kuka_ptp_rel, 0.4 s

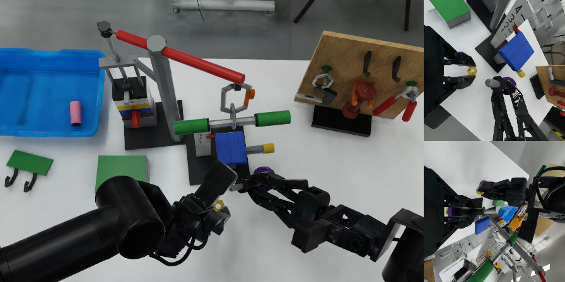R joints -10 -42 51 -77 14 -25 7, 384 -71 144, 50 76 -43, 79 -20 58, 19. L joints -32 30 -72 -96 67 46 33, 343 7 78, 31 -29 -91, -63 -77 3, 28. Camera 171 15 1012, 33 0 -94, 1 -100 0

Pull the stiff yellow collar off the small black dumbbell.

R: GRIP(3.9)
L: PTP_REL {A1 -2.10, A2 -7.71, A3 -3.30, A4 15.69, A5 -4.65, A6 -1.56, A7 -6.67}
L: GRIP(14.9)
